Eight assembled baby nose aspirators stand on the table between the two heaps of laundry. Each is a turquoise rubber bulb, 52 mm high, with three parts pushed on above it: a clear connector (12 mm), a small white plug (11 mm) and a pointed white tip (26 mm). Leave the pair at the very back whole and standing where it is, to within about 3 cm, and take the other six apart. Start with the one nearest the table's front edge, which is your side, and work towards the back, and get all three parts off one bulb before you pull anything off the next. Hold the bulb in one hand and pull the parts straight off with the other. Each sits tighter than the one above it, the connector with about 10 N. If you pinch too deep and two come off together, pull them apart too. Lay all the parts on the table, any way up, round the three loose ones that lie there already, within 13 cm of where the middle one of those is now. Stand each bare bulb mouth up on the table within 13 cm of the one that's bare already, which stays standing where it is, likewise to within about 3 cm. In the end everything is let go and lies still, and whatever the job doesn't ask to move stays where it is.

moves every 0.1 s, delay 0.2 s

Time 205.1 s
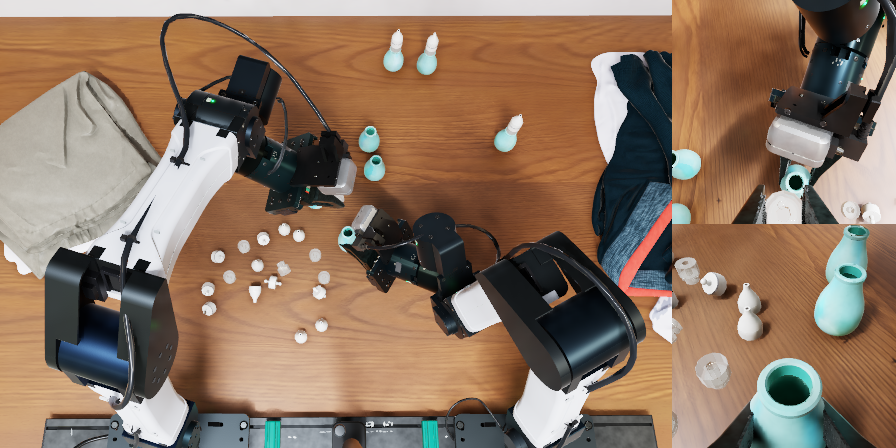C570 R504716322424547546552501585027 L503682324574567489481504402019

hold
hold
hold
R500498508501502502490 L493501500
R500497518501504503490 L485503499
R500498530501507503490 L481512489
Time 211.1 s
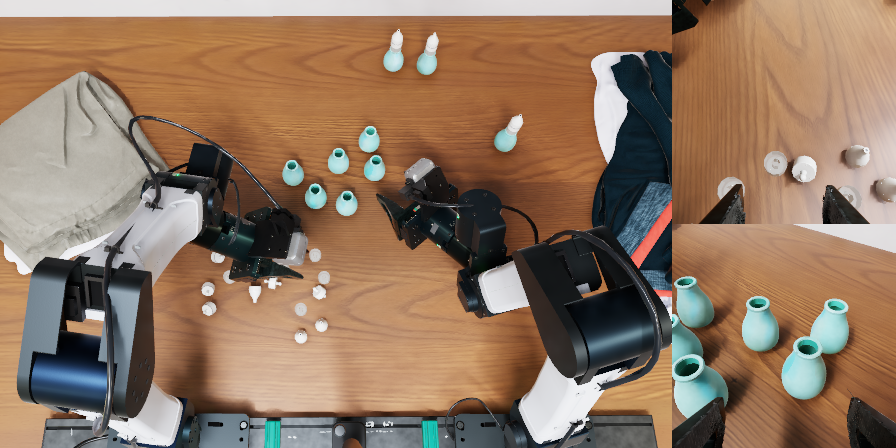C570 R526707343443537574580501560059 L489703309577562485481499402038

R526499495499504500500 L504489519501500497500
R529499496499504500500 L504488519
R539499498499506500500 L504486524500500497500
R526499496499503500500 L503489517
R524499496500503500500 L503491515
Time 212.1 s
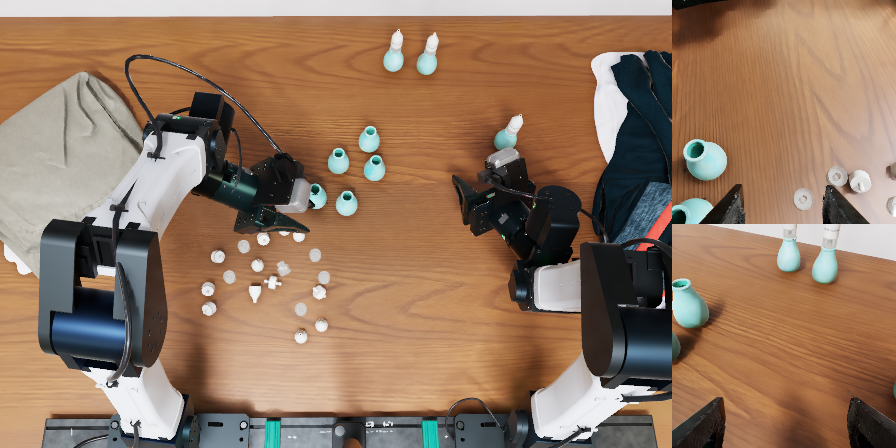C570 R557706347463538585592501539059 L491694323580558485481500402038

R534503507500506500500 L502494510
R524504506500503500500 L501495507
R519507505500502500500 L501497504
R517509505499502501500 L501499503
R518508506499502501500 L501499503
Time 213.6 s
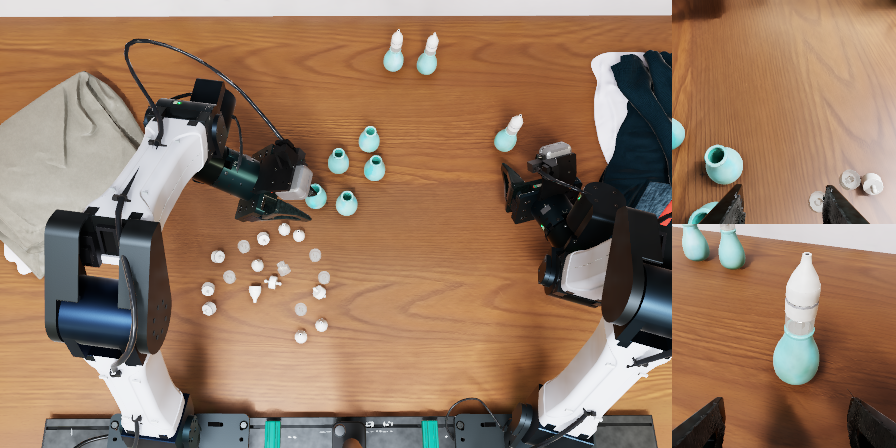C570 R576712354476537590597501525059 L492692326580558484481500402038

R500503500
R500502500
R500503500
R500503500
R500502500
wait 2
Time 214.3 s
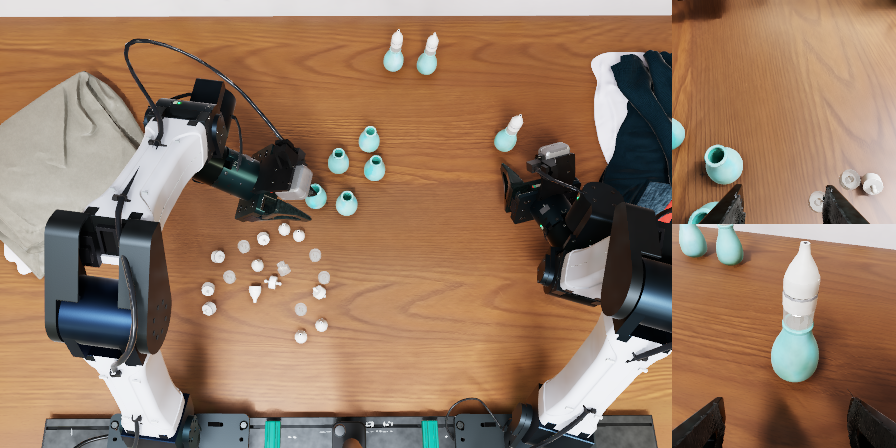C570 R577713354476537590597501525059 L492692326580558484481500402038

hold
R499505511
R499510522
R497513527499501501500
R493512523
R491510519
R492510515
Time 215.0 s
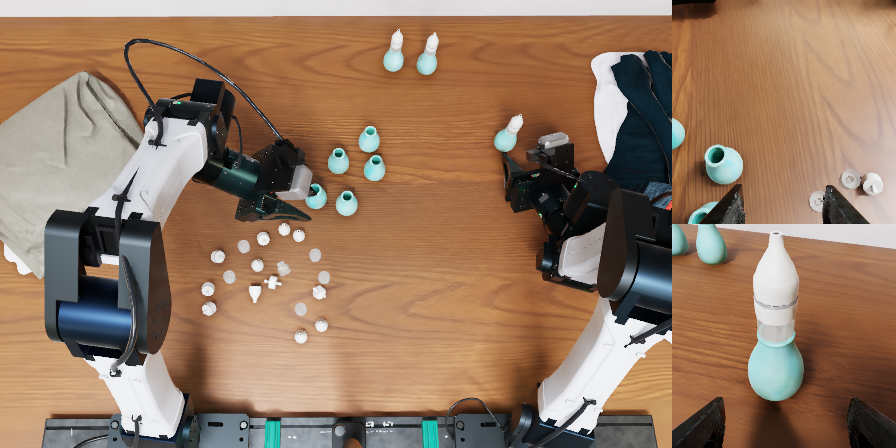C570 R578716362478537590597500524059 L492692326580558484481500402038

R494509511
R494507506
R494507505
R493507505
R492508506
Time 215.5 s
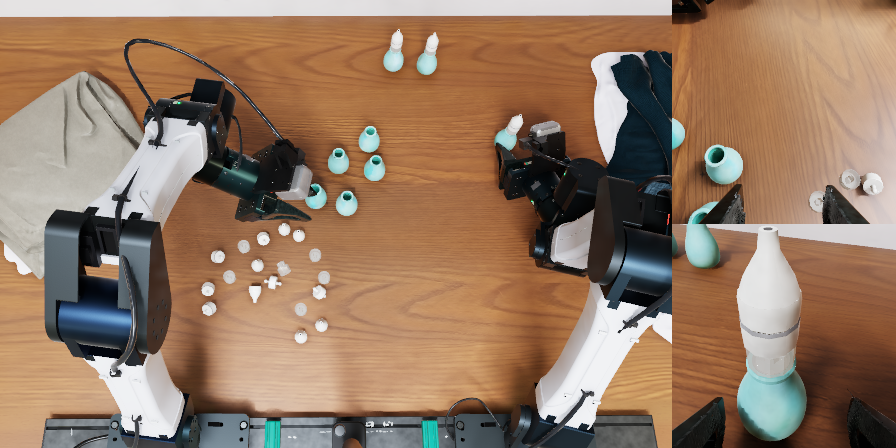C570 R577718367478536591597500523059 L492692326580558484481500402038

R492508506
R492508506
R493507504
R493506501
R494505499
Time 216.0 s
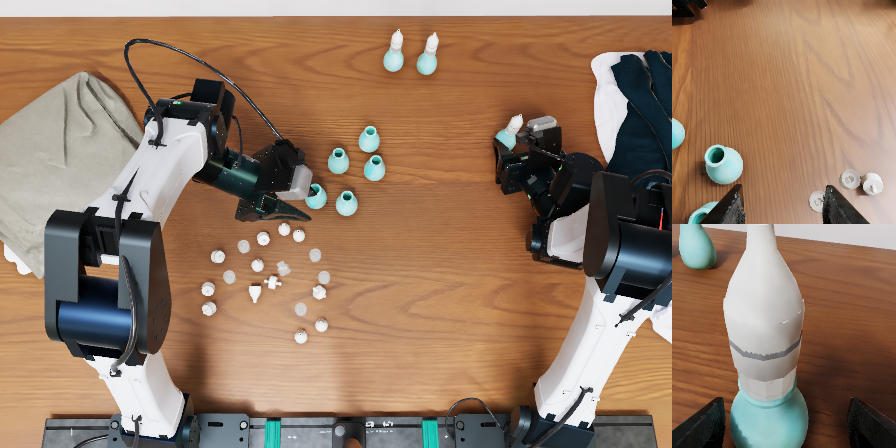C570 R576720370478536591597500523059 L492692326580558484481500402038

R494505499
R494505499
R494505499
R495503499
R497502499
hold
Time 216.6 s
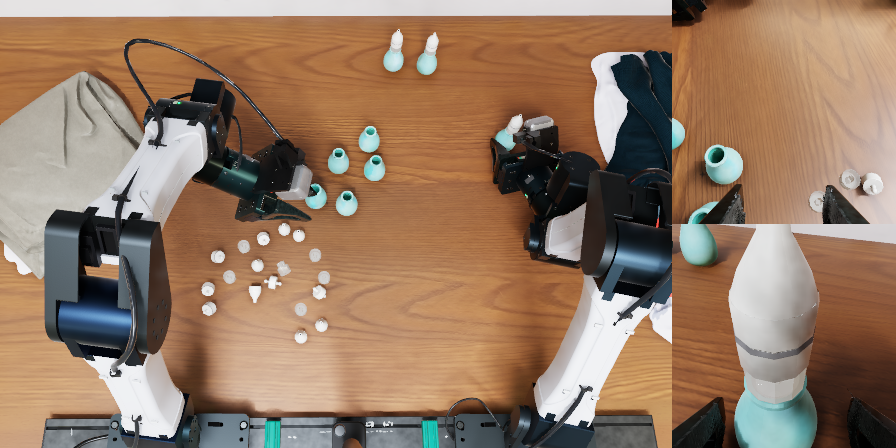C570 R575721370477537590597501524059 L492692326580558484481500402038

hold
hold
R498501499500500500460
R497501499500500500460
R497501499500500500478
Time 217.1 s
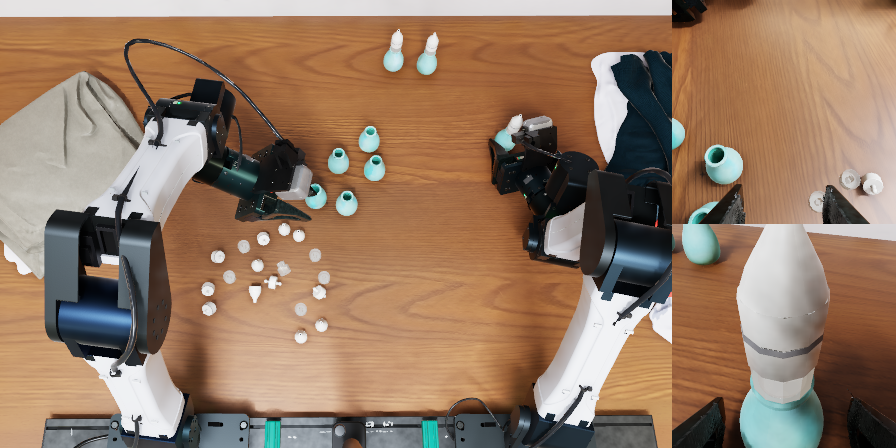C570 R575721370477537590597502524039 L492692326580558484481500402038

R499500499500500500489
R499489499500499500491
R499478499500498499491
R491470493501495499491
R483464489503492499490
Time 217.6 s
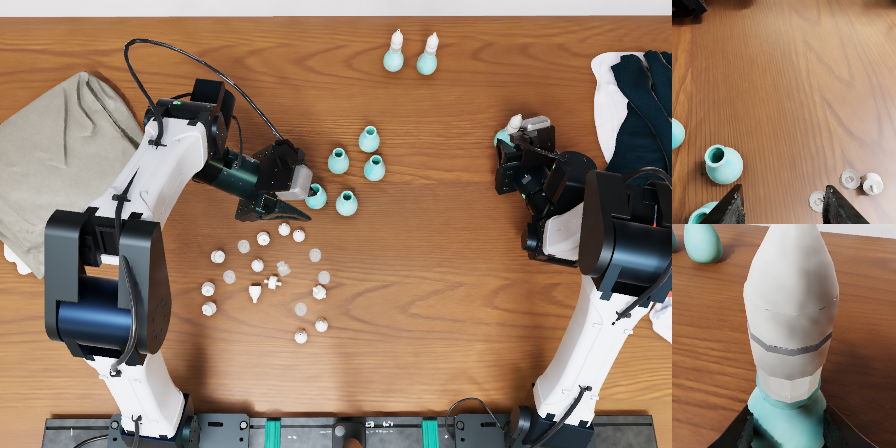C570 R574721370477540589597503524027 L492692326580558484481500402038

R471466482505488499490
R462472477505485499490
R459479474504485499490
R458482472503485499490
R459481472504485499490
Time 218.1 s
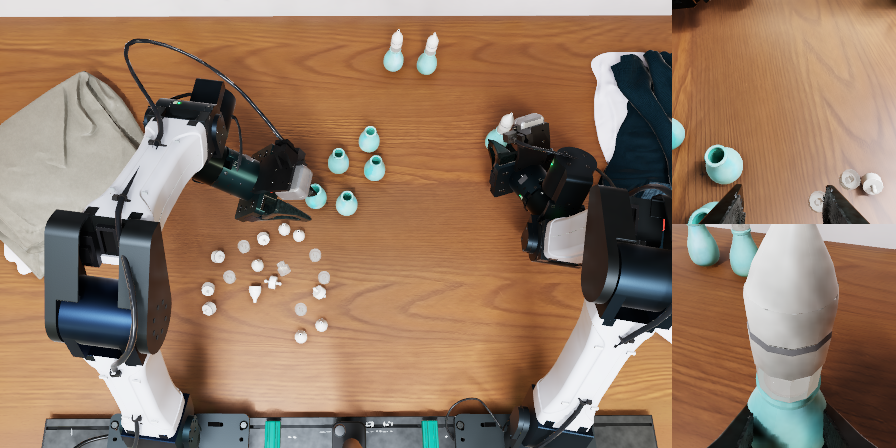C570 R565714364468540586594504533027 L492692326580558484481500402038

R459481472505485499490
R471484480505488499490
R471485480505488499490
R469485477505488500490
R461484472505486500490
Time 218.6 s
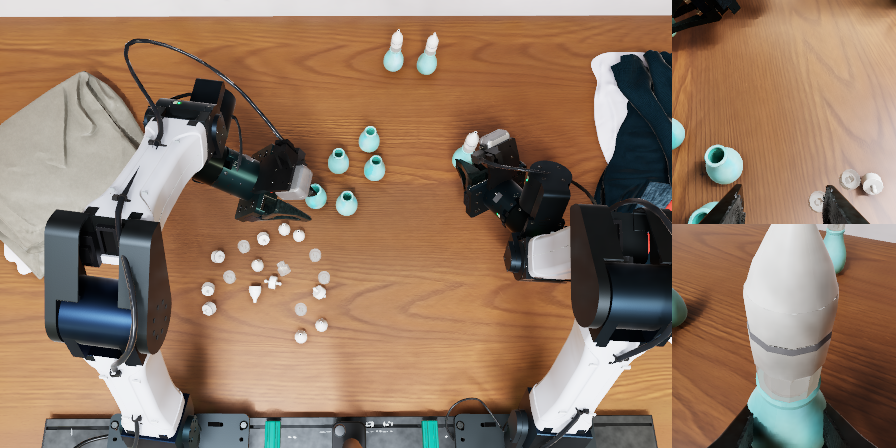C570 R552713356456541580588504546027 L492692326580558484481500402038

R471485479505489500490
R472485480505489500490
R470486477505488500490
R462486472505486500490
R472487479505489500490
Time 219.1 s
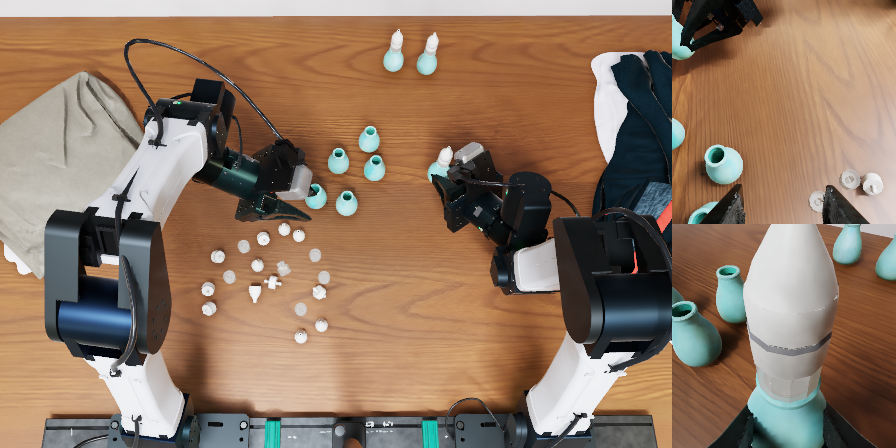C570 R539712348446540574582505557027 L492692326580558484481500402038

R473487479505489500490
R471488477504489500490
R463488471504487500490
R474488479505490500490
R476489479505491501490 L505500499
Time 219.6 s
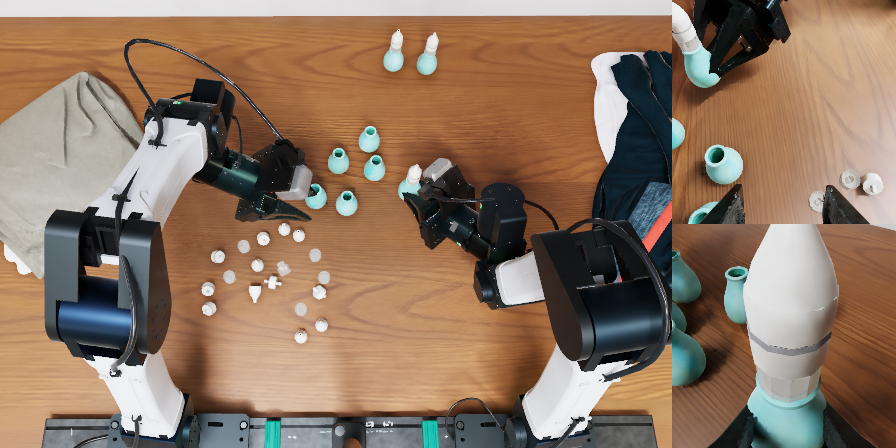C570 R526712340436540565573505569027 L492692326580558484481500402038

R473489478505490501490 L509500499
R465491472503488500490 L513500497
R477491480503491500490 L511500496
R481490482504493500490 L517500492
R483491483503494500490 L519500491
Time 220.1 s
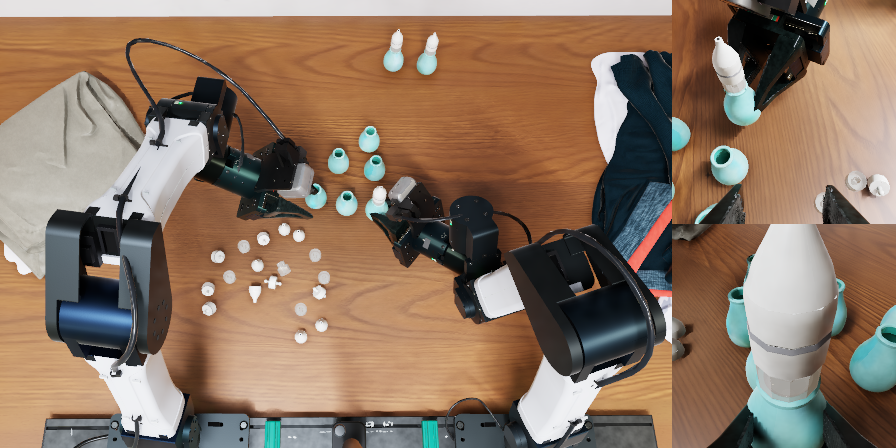C570 R513711332427539556562504578027 L493692326580558485481501402038

R480492481503493501490 L520500489497499500500
R484491484503494501490 L517499488496499500500
R488491487503496501490 L516497488497499500500
R491492489503497501490 L516495488
R492492491503497501490 L515494488
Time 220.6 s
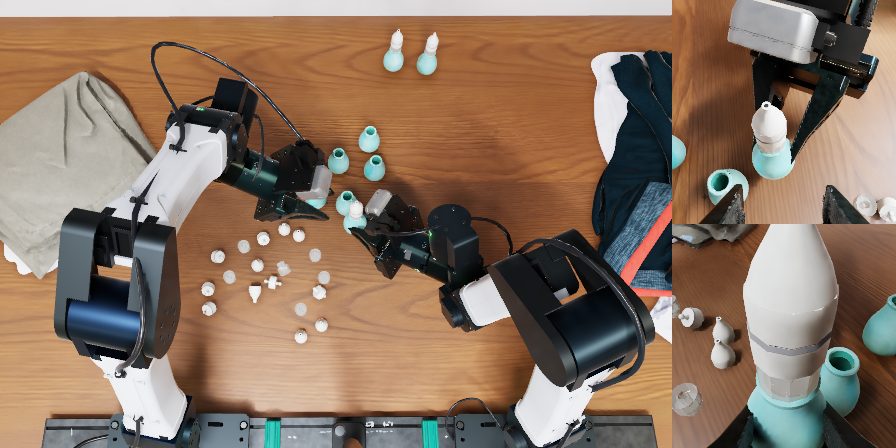C570 R505711326423539550555503583027 L499694326580558485481501402038

R494492492502497501490 L513493488
R496492493502498501490 L511494490
R498492495 L510494490
R500492496 L511495489
R501492497 L511495489
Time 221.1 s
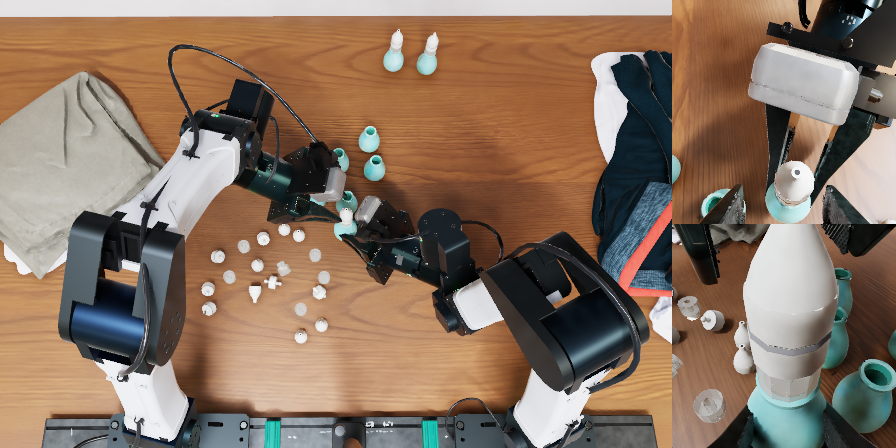C570 R502711324421539547552503585027 L503694326580557485482500402038

R501492497 L508494489
R501492497 L505494490
R501493497 L503494492
R501495498 L503495492
R500497499 L503495492
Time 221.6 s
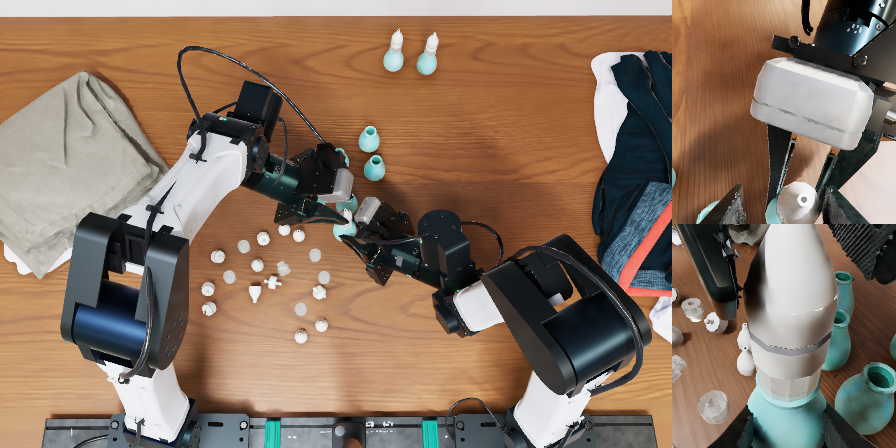C570 R502709323421538548552502585027 L505694325581557485482499402038

L503495492
L503495493
L502498496
L501500498
hold
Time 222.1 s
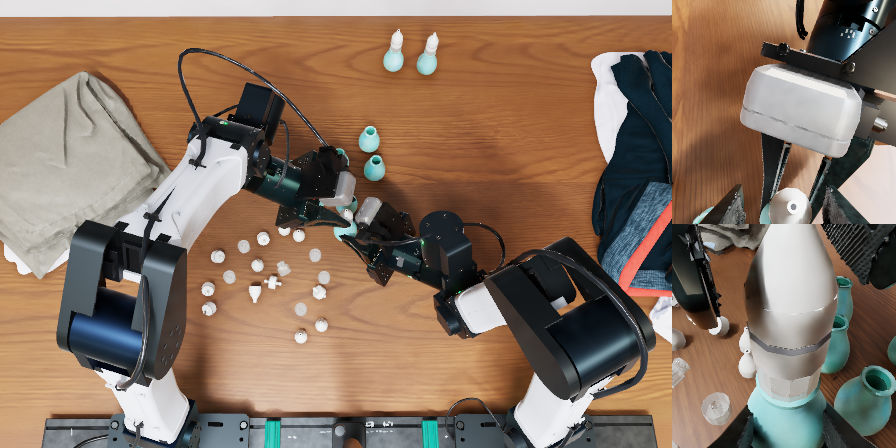C570 R502709323421538548552502585027 L506692323581557485481500402038

hold
hold
L499501500500500500472
L499501499500500500472
L499501499500500500486
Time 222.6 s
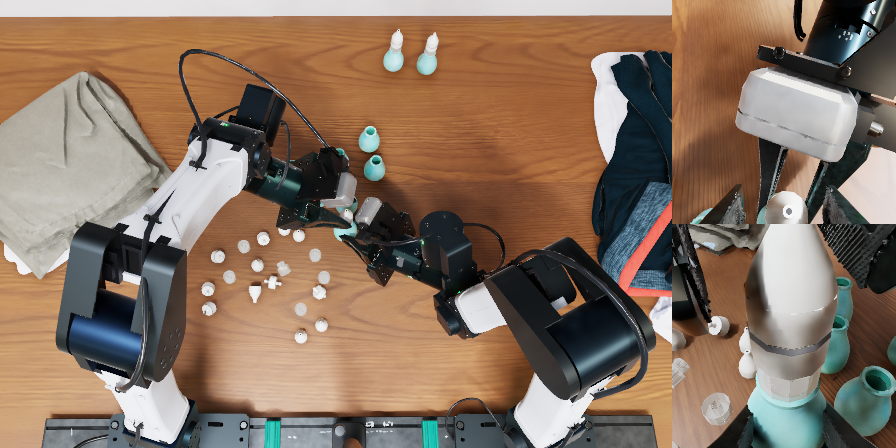C570 R502709323421538548552502585027 L506692323581557484482499402024

L499500500500500500492
L499496500500500500492
L499491500500500500492
L499485501
L499480502
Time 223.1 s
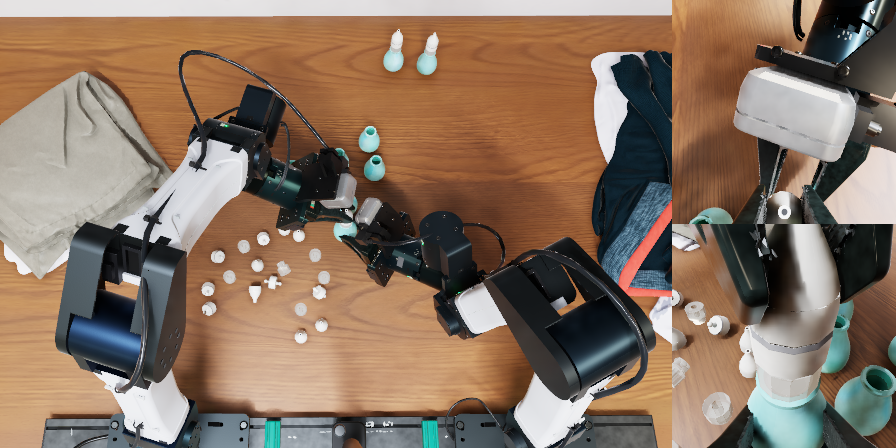C570 R502709323421538548552502585027 L506692322581557484482499402018

R502501502 L498475505
R503502502 L497472507503500498490
R503503502 L491476505504499498490
R502503502 L485482503505499499490
R501503501 L478496495505497501490
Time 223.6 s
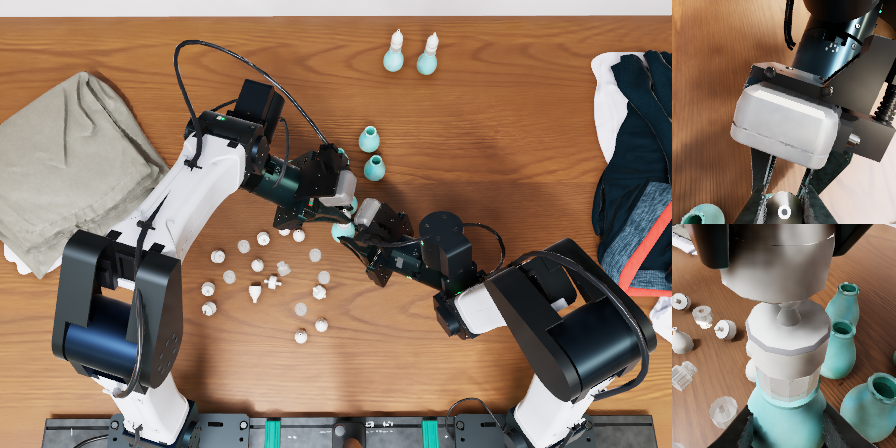C570 R502708323420537547551502586027 L505687321579558483482496402018

R501502500 L475508486505496503490
R501502500 L478515482503497505490
R500502500 L478520482502496506490
R500502500 L478524481502496506490
L475527477501495507490
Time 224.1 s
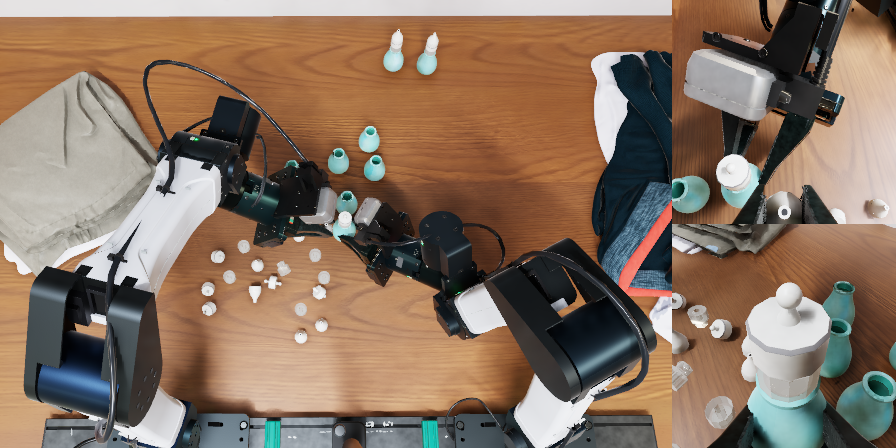C570 R502708323420537548552501586027 L498689314578561488486499401018

L476528477501495507490
L477529477501494507490
L478531477500494507490
L478532477499494508490
L479533479499493508490
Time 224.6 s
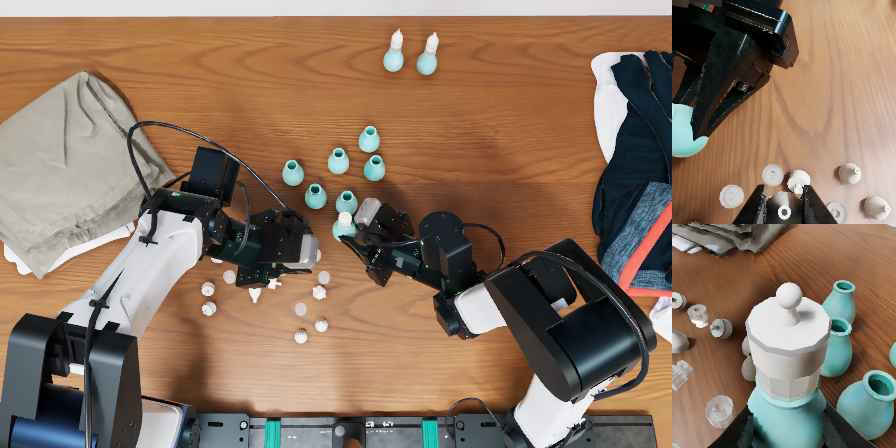C570 R502708323420537548552501586027 L490700303574567494491501400018

L480532480499493508490
L485523487498494506490
L488521491498495505490
L490521495499495504490
L490521493498495504490
